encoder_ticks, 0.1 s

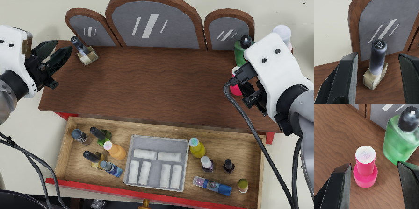R joints -43 -69 -10 -13 51 73 37, 333 -192 197, 65 50 -57, 61 -79 0, 31. L joints -58 43 8 -15 -67 81 18, 392 135 206, 84 -32 -44, -36 -93 0, 30. Camera 95 -189 709, 34 25 -91, 9 -97 -23
1564,1268,1933,1901,2628,2877,2464,31,1393,2540,2136,1883,1285,2965,2247,30

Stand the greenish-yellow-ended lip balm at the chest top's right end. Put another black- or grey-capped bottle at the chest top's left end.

1562,1259,1942,1914,2628,2868,2483,32,1392,2542,2138,1883,1278,2967,2245,31
